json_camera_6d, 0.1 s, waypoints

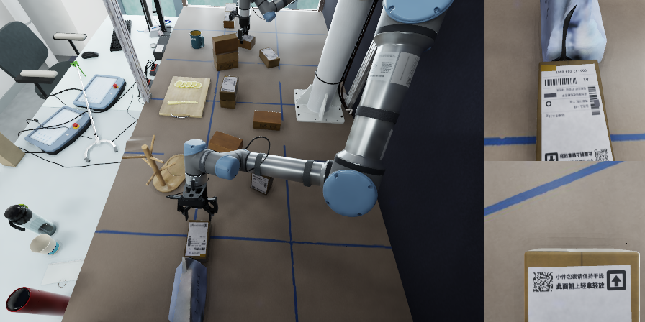R 14 -849 1739, -1 57 82, 40 -75 53, 85. L -168 230 962, -3 89 45, -100 -4 2, 87. Camera 1003, 1 -57 -82
{"right": {"position": [0.014, -0.849, 1.739], "rotation": [-0.915, -0.337, 0.220, 0.402, -0.749, 0.527], "gripper": 0.085}, "left": {"position": [-0.168, 0.230, 0.962], "rotation": [-0.035, 0.445, -0.895, -0.999, -0.044, 0.017], "gripper": 0.087}}

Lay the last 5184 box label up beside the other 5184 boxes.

{"right": {"position": [0.014, -0.851, 1.737], "rotation": [-0.915, -0.337, 0.220, 0.402, -0.750, 0.526], "gripper": 0.045}, "left": {"position": [-0.168, 0.229, 0.962], "rotation": [-0.046, 0.449, -0.892, -0.999, -0.047, 0.028], "gripper": 0.088}}
